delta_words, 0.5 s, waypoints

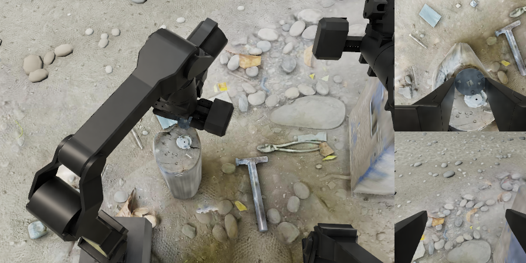R 279 497 390, 5 51 86, 100 -1 -6, 86. L -32 659 285, 2 100 3, 93 -1 -36, 30. Camera 881, -1 93 36, 100 1 0

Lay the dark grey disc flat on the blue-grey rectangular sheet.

R right 0 tipaway 0 L right 6 up 23 away 10 tipaway 3 tipright 2 close 3
